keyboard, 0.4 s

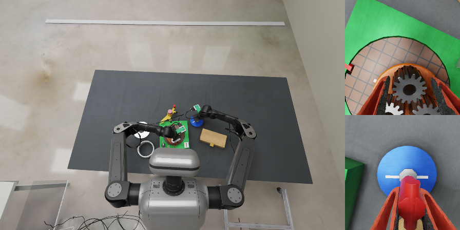R 195 1149 422, -6 98 18, 92 -2 38, 22. L 31 1140 290, 31 93 17, 46 2 -89, 50. Camera 1225, 0 93 37, 100 0 0

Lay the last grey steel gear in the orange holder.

R> x21 L> d1 r24 s1 z11
